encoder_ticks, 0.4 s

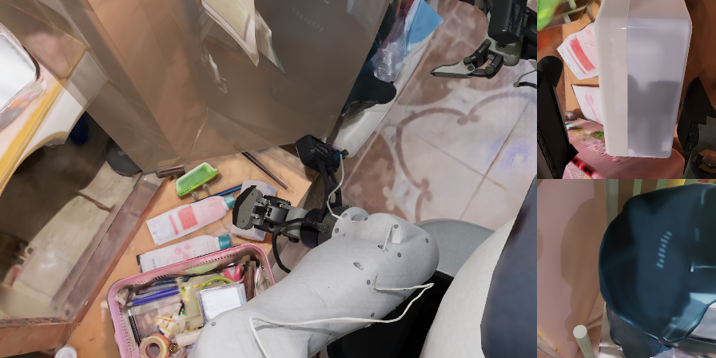R joints -145 -83 129 -131 -65 -37 -1, 251 -351 158, 93 25 -28, 27 -96 3, 121. L joints 0 -103 44 -96 50 56 -84, 357 -18 42, 77 11 -63, -62 -16 -77, 57. Camera 280 82 1078, 8 -15 -99, -88 -48 0
404,1102,3510,554,1313,1627,2042,121,2047,871,2546,960,2618,2686,1098,57

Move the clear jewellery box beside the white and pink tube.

404,1102,3510,554,1313,1627,2042,121,2043,874,2541,959,2616,2682,1098,60
